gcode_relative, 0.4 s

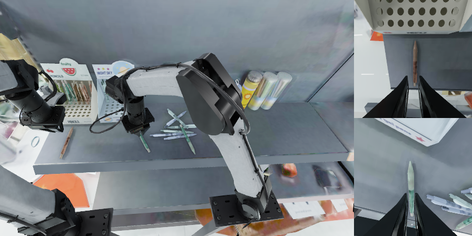R 289 71 27, 1 3 -100, 42 -91 -2, 15. L 289 342 81, 13 5 -99, -3 -100 -5, 20. Camera -84 -1 565, 62 -11 -77, -11 -99 5

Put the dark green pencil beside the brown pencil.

T1 G91 G1 X-7.7 Y-77.8 Z25.7 A-0.1 B-2.6 C0.9 S14.5
T2 G91 G1 X-5.0 Y-76.9 Z14.8 A-4.0 B-0.9 C7.4 S27.7
